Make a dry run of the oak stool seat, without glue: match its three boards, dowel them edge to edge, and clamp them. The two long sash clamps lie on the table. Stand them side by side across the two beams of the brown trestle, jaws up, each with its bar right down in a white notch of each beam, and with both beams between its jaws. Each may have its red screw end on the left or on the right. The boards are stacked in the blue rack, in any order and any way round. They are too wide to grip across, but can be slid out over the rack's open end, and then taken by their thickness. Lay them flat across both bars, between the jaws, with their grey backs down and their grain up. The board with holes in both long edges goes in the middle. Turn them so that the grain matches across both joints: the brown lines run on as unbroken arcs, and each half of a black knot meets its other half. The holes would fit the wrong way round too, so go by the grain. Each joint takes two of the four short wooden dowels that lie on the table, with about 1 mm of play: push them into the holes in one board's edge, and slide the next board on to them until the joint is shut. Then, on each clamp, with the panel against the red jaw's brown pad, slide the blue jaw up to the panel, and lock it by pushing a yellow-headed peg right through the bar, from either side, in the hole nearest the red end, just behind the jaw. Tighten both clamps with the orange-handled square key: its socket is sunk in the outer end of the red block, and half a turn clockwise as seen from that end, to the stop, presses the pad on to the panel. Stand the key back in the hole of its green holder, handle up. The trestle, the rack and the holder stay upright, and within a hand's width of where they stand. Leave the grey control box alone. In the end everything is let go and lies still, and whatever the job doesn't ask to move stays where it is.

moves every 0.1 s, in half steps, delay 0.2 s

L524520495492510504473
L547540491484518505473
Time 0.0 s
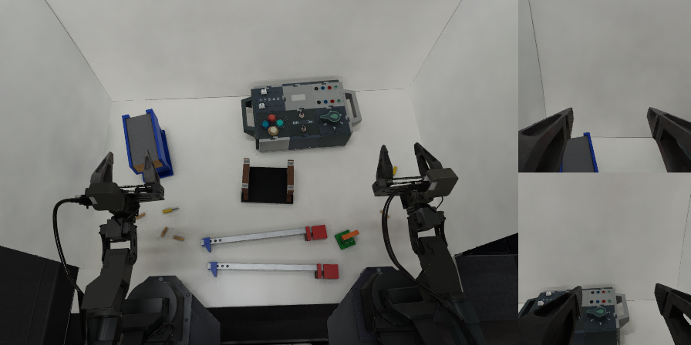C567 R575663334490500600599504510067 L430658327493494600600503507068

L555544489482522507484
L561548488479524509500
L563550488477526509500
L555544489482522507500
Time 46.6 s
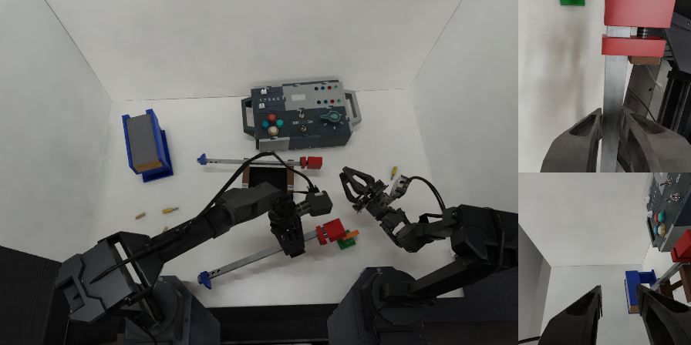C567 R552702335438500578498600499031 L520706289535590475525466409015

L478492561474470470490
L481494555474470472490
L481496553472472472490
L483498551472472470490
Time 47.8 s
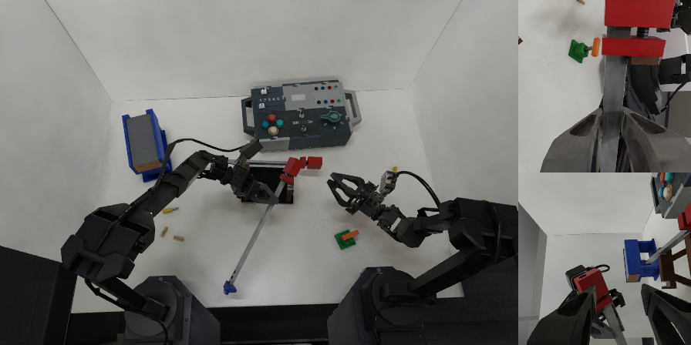C567 R541703329419499558498600499041 L509704315586545474531416456015

R439506474502456500500 L490504529474470470490
R439506474502456500500 L490504527474470468490
R441506475502456500500 L492504526474470468490
R463504484502470500500 L495500518483480479490
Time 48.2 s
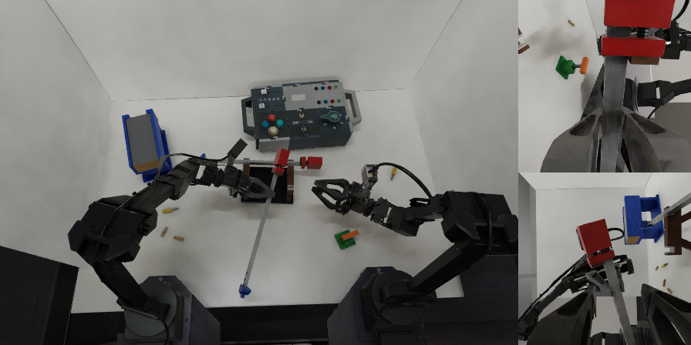C567 R530704324406499534499600499041 L507705319595527484522406474015

R465504486504474500500 L495498516485482481490
R467504488502474500500 L495498514485482481490
R463502486502472500500 L493498516485482481490
R476500493502482500500 L495498512491488485490
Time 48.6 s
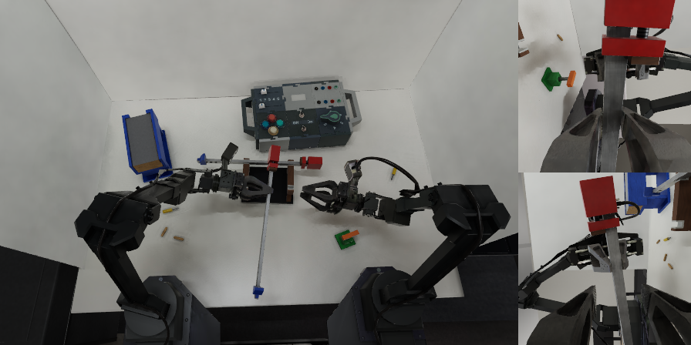C567 R523705320401499516499600499041 L507706321599514493513402487015

R480500495502486500500 L495500510493488488490
R482500497502486500500 L495500510493488488490
R480502495502486500500 L495498510493490488490
R480500495502486500500 L496498508493490490490
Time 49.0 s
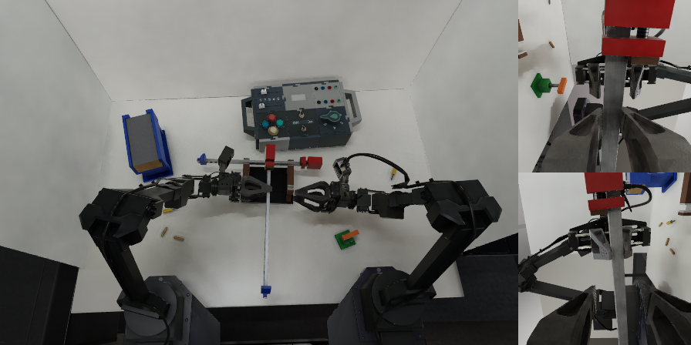C567 R520705318400500506500600500041 L507706322600508499508400494015

R482500495502488500500 L496498506493490490490
R482500497502488500500 L496498506493490490490
R482500497502488500500 L498498506495492490490
R488498501502492500500 L498498504496496494490
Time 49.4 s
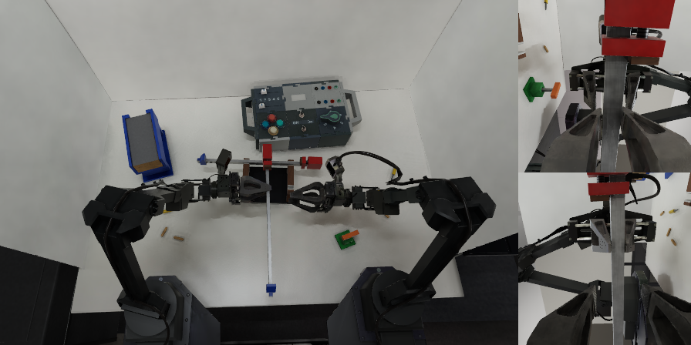C567 R517706317400500499500600500041 L506706323600504503504400498015

R494498502 L498498504
R498498506 L498498504
R498498504
R498498506
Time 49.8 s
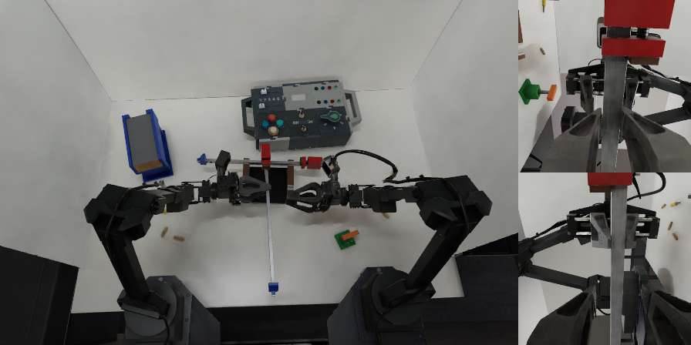C567 R516706316400500495500600500041 L506706323600502505502400500015

R498498506
hold
hold
hold
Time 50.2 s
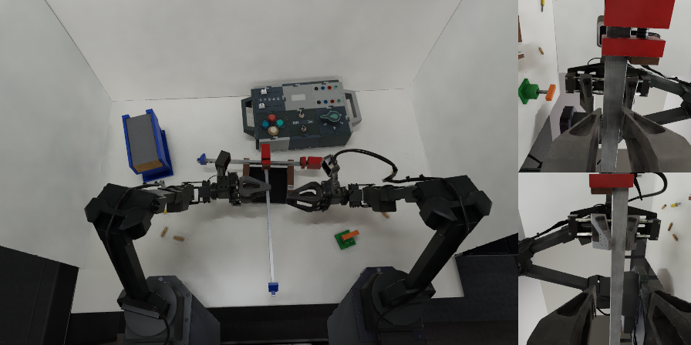C567 R515706316400500495500600501041 L506706323600501505501400501015

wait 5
R480502501500502502500
R462502500
R466504496
R468504496
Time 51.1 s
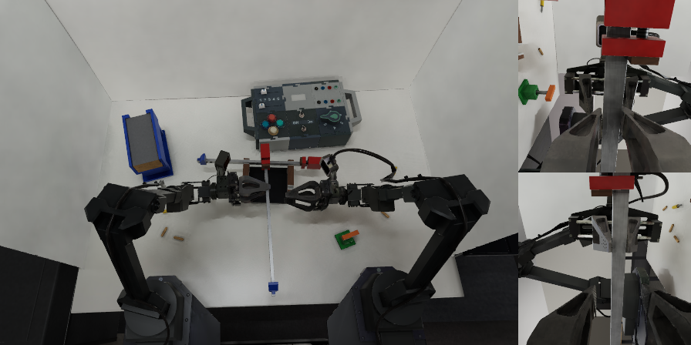C567 R513706317400499495499600500041 L506706323600500505500400501015

R470504502500502500500
R468502500
R478502499
R484502501
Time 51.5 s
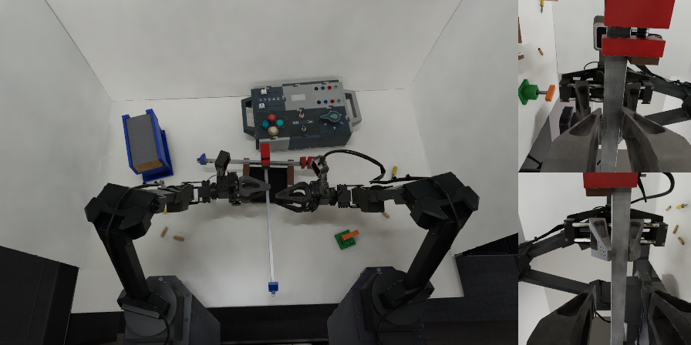C567 R508706316400498495498600499041 L506706323600500505500400501015

R486502503
R484502501
R482502499
R482500499
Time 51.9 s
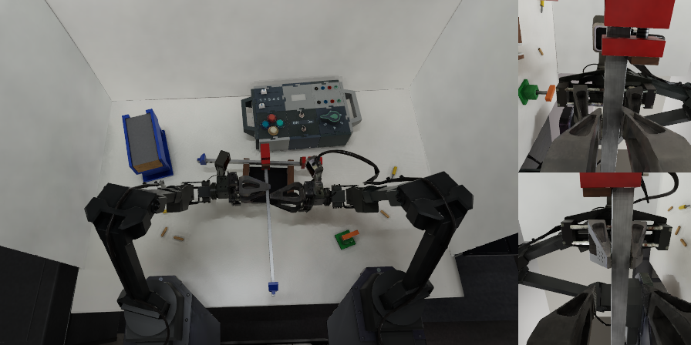C567 R504706316400498495498600500041 L506706323600500505500400501015

R484500501
R490500501
R496500502
hold
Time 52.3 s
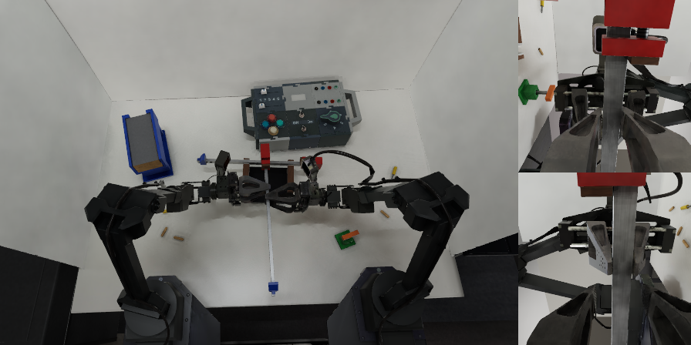C567 R501706316400498495498600500041 L506706323600500505500400501015

hold
R500502500500502500460
R500502500500500500460
R500502498500500500473
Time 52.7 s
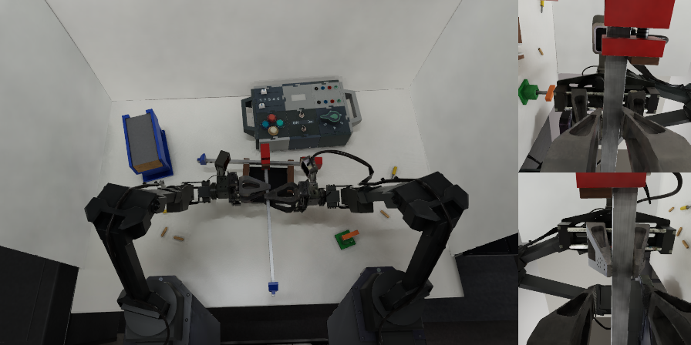C567 R501706316400499495499600500034 L506706323600500505500400501015

R500500498502500500486
R500498498502500502486
R500498498502500502486
L500500500500500500526
L500500498500500498526
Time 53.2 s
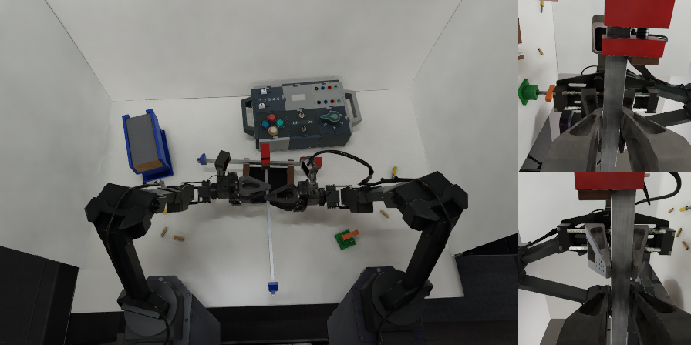C567 R501706316400498496499600500015 L506706323600500505500400501015

L500500498500500500521
hold
hold
hold
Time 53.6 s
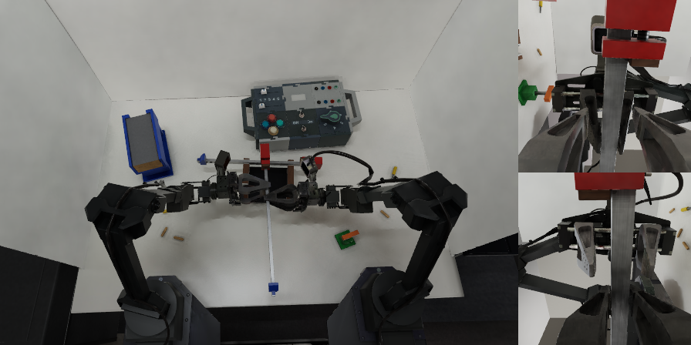C567 R501706316400498496498600501015 L506706323600500506500400501040

hold
L476500497
L458500496
L446498499
L464498496
L470500494
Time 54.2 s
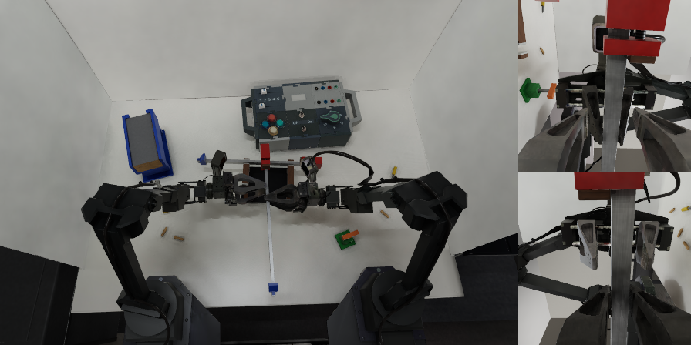C567 R501706316400498496498600500015 L501706324600500505500400500040

L473500490
L472500492
L474498496
L478500493
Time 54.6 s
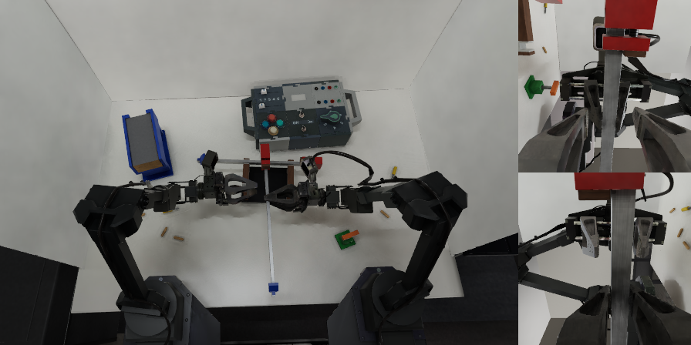C567 R501706316400498496498600500015 L496706323600500505500400500040

L480500493
L480500493
L480498495
L486498495
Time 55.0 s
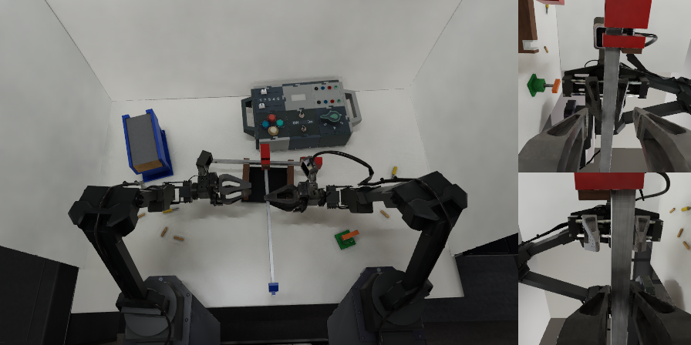C567 R501706316400498496498600500015 L493706323600500505500400500040

L492500494
L496500494
L496500494
L496500496
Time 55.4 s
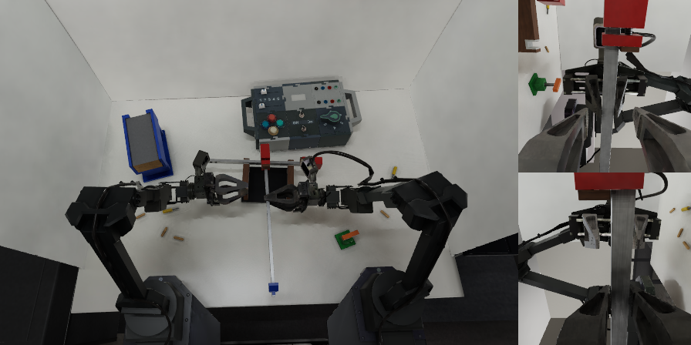C567 R501706316400498496498600500015 L491706323600500505500400500040

L496500496
hold
hold
hold
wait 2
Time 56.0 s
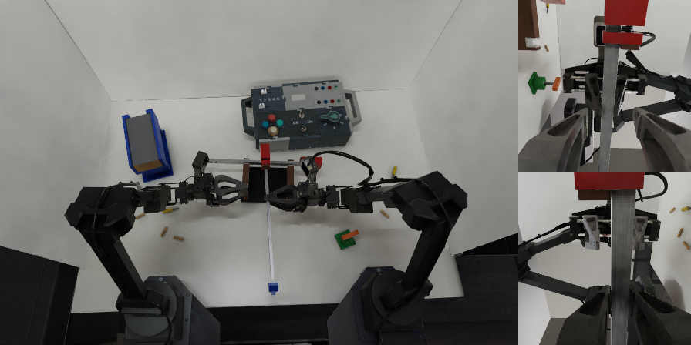C567 R501706316400498496498600500015 L491706323600500505500400500040

R502506506498514500490 L477502519499496512500
R501510514498528500490 L452504535500492526500
R499510512498526498490 L451502541502490526500
R499510512500528498490 L447502547502490528500
R501510514500532498490 L443504549500492532500
R501508512500528500490 L451504543502494526500
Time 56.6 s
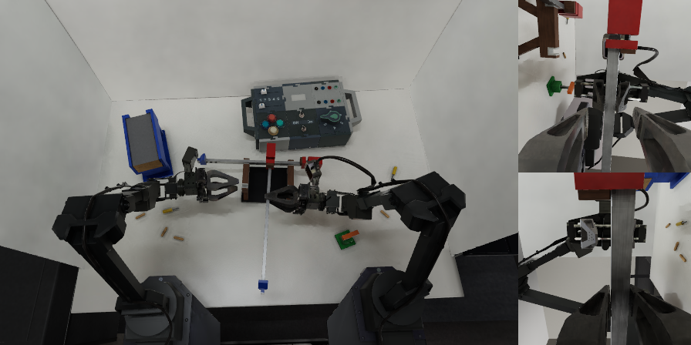C567 R502708318400498509498600499015 L484707327599513510513401502040

R501508512500528500490 L445502549504492528500
R503510514498532500490 L441502553502492532500
R503510512498528500490 L447500549502492528500
R503512510498528500490 L445500551502492528500
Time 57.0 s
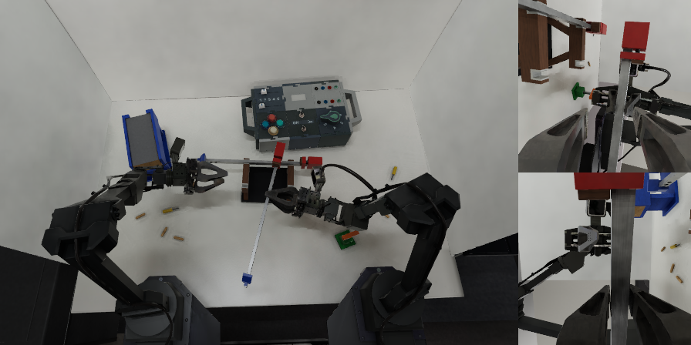C567 R502709321404499528499600500015 L475708333595530513530405503040

R503512514498534500490 L441500555502492532500
R501512510498528500490 L449498547504492528500
R502514508498528500490 L445498551504490530500
R505514512500532500490 L439498556504490532500
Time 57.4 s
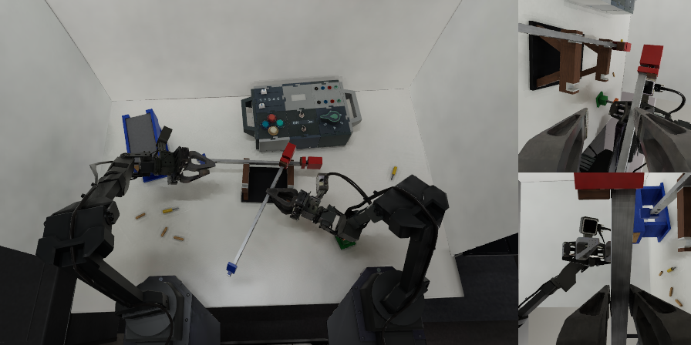C567 R502711323412499547499600500015 L464709341586548517548412505040

R503512510500526498490 L445496551504492528500
R503512510498528498490 L441496551504492528500
R507514514498534498490 L437496556504490532500
R506512508498528500490 L447496551504492528500
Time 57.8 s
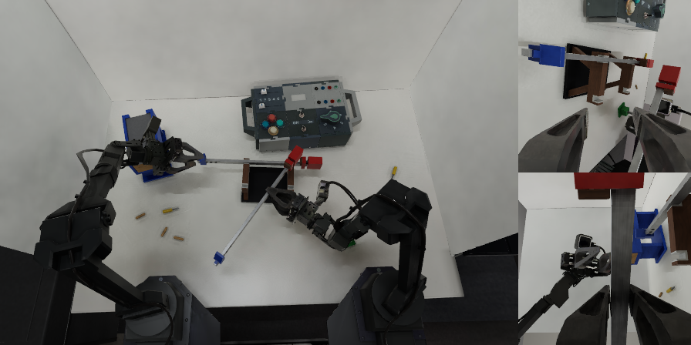C567 R503713326421499562499600500015 L455710347576562520562422508040

R502510508500528500490 L443498553502490530500
R503510516500534500490 L437500556502490532500
R501508514500528500490 L445500551502492528500
R499508512500528500490 L441500553504490528500
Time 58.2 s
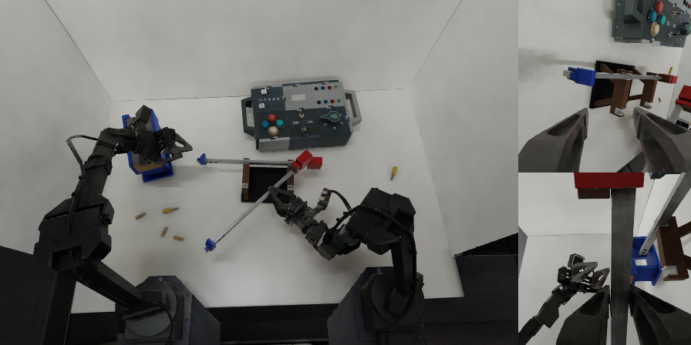C567 R504715328435500576500600499015 L445710354562575523575434511040

R503510518500532500490 L434500558504490532500
R499510512500526500490 L443498553504490528500
R499510512500528500490 L441496555504490530500
R501510514500534502490 L434496560504490534500
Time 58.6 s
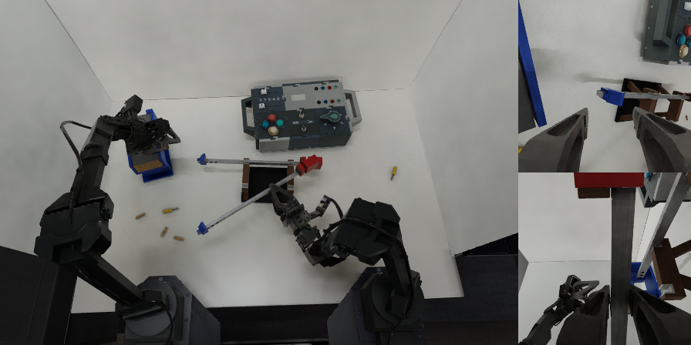C567 R505717330448500585500600499015 L436711360549583525583446514040

R499510512498528502490 L447494555504492528500
R497510510498528502490 L445494555504492528500
R501512514498532500490 L440494561504492532500
R499510512500526500490 L451492553506494528500
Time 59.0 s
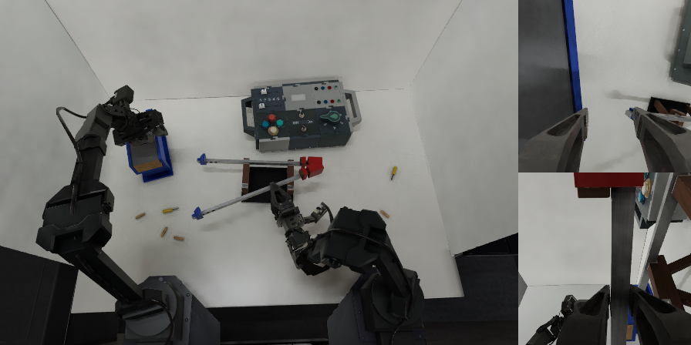C567 R506718332466500594500600499015 L424712367531591527591463519040

R497510510500526502490 L451490555506494530500
R499512512500532502490 L444490563506492534500
R497508510498526502490 L453490555506492528500
R496512508498520502490 L455490553506494526500
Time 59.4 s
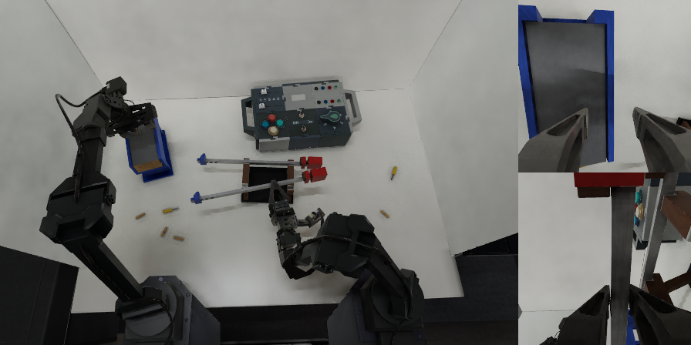C567 R507721335485501599500600499015 L414713374512595527595481524040

R494516508500518502490 L459488552506494526500
R496516508500516500490 L463486550507494524500
R494512506500512500490 L471484544507496520500
R494506504 L484484535507498512500
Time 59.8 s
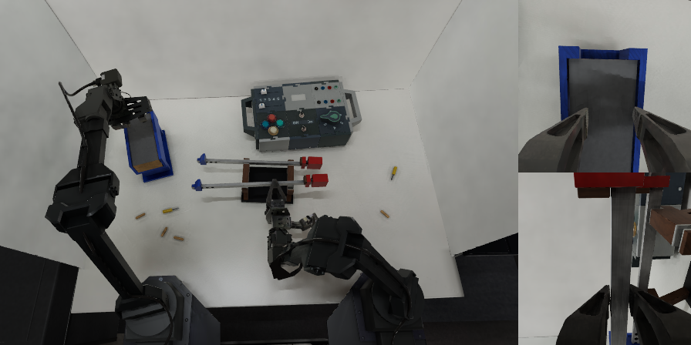C567 R508723336497501600500600499015 L406714379499596527596493527040

R492510502 L494484526508498506500
R492514504 L503484520508500504500
R490514503502500502490 L505484520508500502500
R492514504 L505484520508500502500
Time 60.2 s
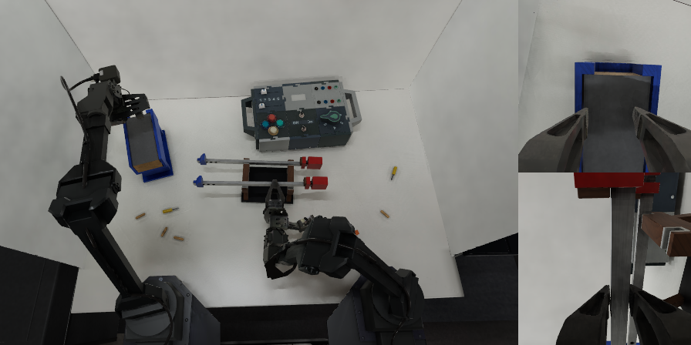C567 R508726337502502600501600498015 L403714382493596527596500528040

R494512506 L507484520508500502500
R496514506500502504490 L505488516
R496512508 L503490510
R494506506 L500494504
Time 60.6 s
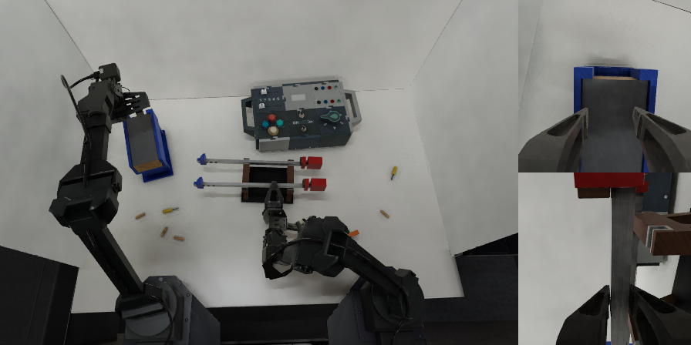C567 R508729337502502600501600498015 L403713384492595529596500528040

R496500506
R496498504
R496498504
R496498504
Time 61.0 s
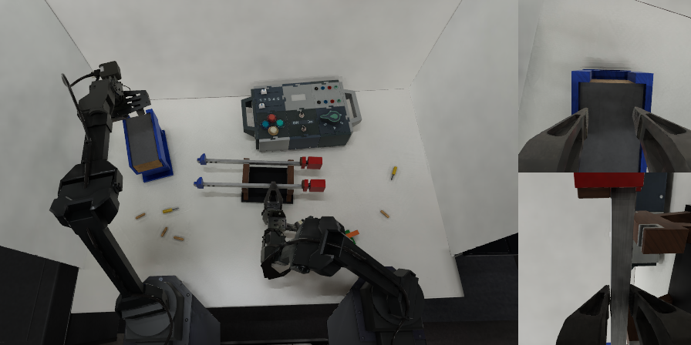C567 R507730337503502600500600498015 L403712384491595530596500528040

R496498504
R496496504
R498498502
hold
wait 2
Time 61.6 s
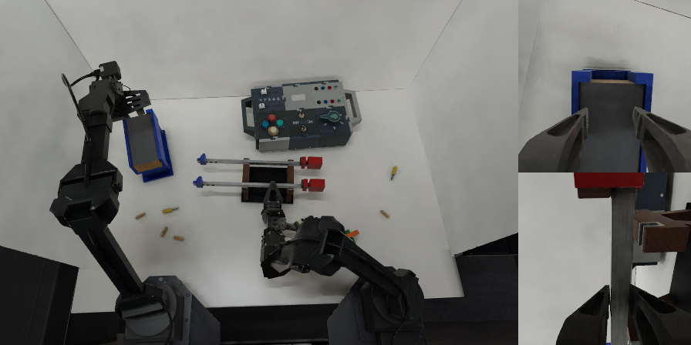C567 R507730338503501600499600499015 L403712384491595530596500528040

hold
R500506500
R498512500
R498512500
R500512500
R500514500
R500512500
R502514500
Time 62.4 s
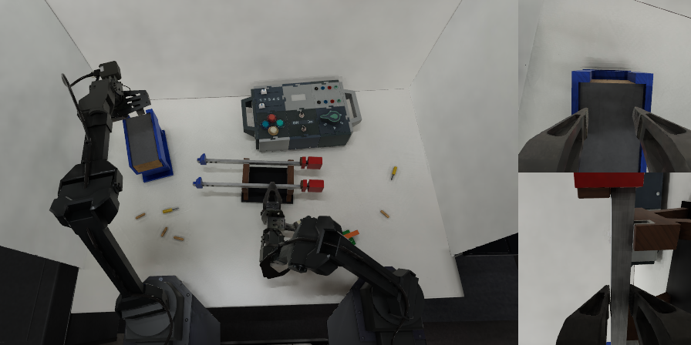C567 R507732338503502600499600498015 L403712384491595530596500528040

R502518500
R502518500
R502514500
R500506498
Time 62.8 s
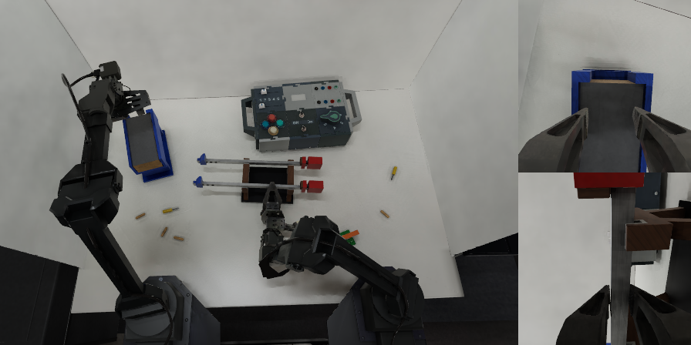C567 R507734338503501600499600499015 L403712384491595530596500528040

R500504500
R500504500
R500504500
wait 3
R500502500500500498518 L496516526488500497466
R498500500500500498518 L489530549478500493466
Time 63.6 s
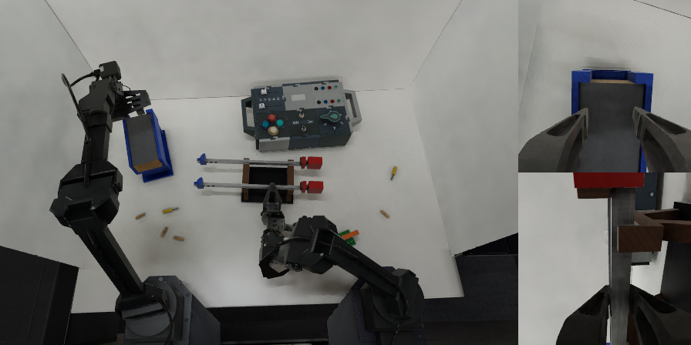C567 R507735338503501600499600499015 L403712384491595530596500528040

R500500500500500498513 L491536544478498493480
R502492472 L494540534480500495500
R503482448 L494544534482500495500
R498454440 L497544522484500495500
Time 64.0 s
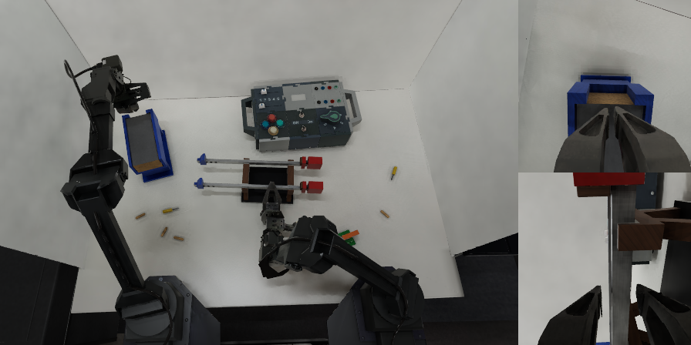C567 R507735338503501600499600499031 L402716391494598521596500528003

R495430448 L500536506488500495500
R500428462 L502528498492500498500
R505454478 L505520488492500498500
R505478490 L505516478490500497500
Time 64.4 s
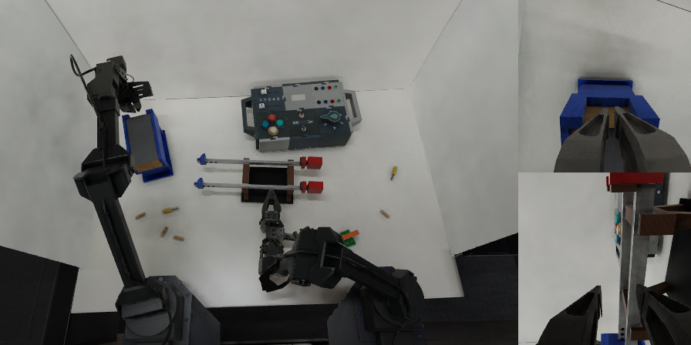C567 R506728330502501600500600499031 L402722394496599513596500528003

R504490494 L508510468492500498500
R504492496 L510508461492500498500
R502492496 L510498465
R502492496 L510494471
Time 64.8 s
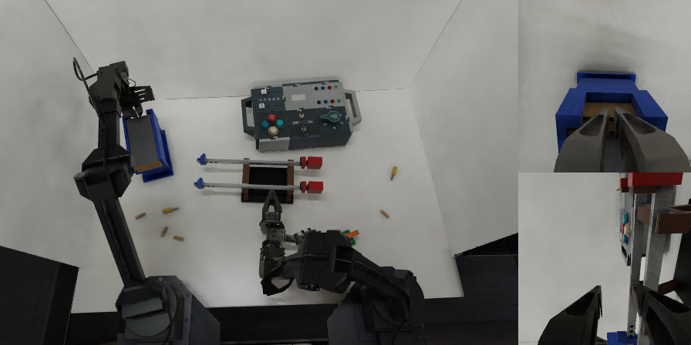C567 R506724328503501600500600499031 L402725391497600508596500528003

R502496496 L509494477
R500498496 L507494476
L507496476
L509496477
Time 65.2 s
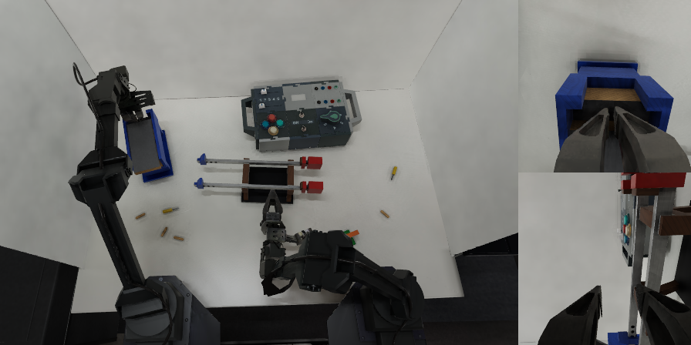C567 R507724328503501600500600499031 L403725387497600508596501528003

L509496477
L507498482
L507498488
L506498492
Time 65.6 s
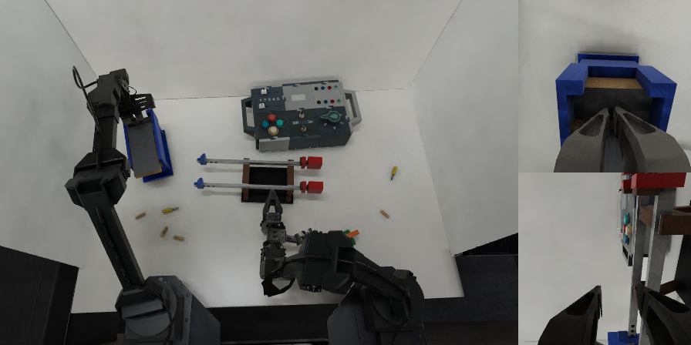C567 R507724328503501600500600499031 L404724384497600508596501528003

L506498492
L506500492
L506500492
L504500494
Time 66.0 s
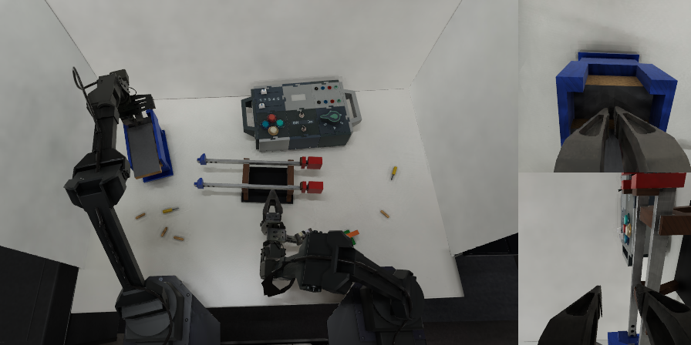C567 R507724328503501600500600499031 L404724384497600508596501528003

hold
hold
hold
hold
